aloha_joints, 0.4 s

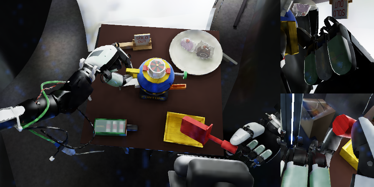R joints -58 -61 95 68 -91 -20, 236 -225 119, 14 99 0, 61 -8 79, 19, tips 46 94 67, 47 49 71, 21 76 6, 35 74 -10, 48 73 -25. L joints 40 -56 55 -40 -35 53, 449 75 96, -1 -94 -34, 100 -1 0, 13, tips 32 -89 70, 31 -50 73, 20 -73 13, 36 -71 1, 49 -73 -16. Camera 131 19 767, 35 3 -94, 7 -100 0
[0.695, -0.986, 0.964, -0.704, -0.616, 0.925, 0.13, 0.032, -0.089, 0.070, 0.031, -0.050, 0.073, 0.020, -0.073, 0.013, 0.036, -0.071, 0.001, 0.049, -0.073, -0.016, -1.019, -1.061, 1.652, 1.179, -1.591, -0.354, 0.20, 0.046, 0.094, 0.067, 0.047, 0.049, 0.071, 0.021, 0.076, 0.006, 0.035, 0.074, -0.010, 0.048, 0.073, -0.025]

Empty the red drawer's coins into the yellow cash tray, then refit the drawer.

[0.695, -0.986, 0.964, -0.704, -0.616, 0.926, 0.00, 0.032, -0.089, 0.070, 0.031, -0.050, 0.073, 0.020, -0.073, 0.013, 0.036, -0.071, 0.001, 0.049, -0.073, -0.016, -0.980, -0.992, 1.554, 1.132, -1.481, -0.378, 0.00, 0.046, 0.094, 0.067, 0.047, 0.049, 0.071, 0.021, 0.076, 0.006, 0.035, 0.074, -0.010, 0.048, 0.073, -0.025]
